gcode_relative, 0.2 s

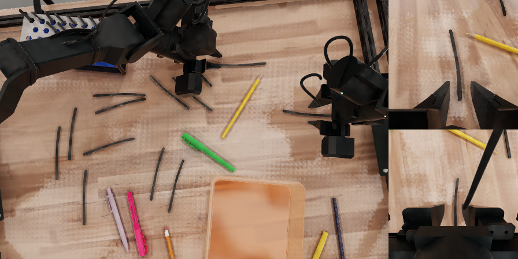R 86 -273 30, 6 33 -94, 98 -18 0, 29. L 228 -83 26, -15 -76 -63, -98 19 0, 21. Camera 5 -8 699, 11 -1 -99, -11 -99 0

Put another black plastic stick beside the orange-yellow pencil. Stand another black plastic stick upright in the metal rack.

T1 G91 G1 X1.0 Y0.2 Z-7.8 A0.0 B0.0 C0.0 S30.0
T2 G91 G1 X-1.7 Y-1.1 Z-11.4 A0.0 B-0.3 C0.2 S22.2
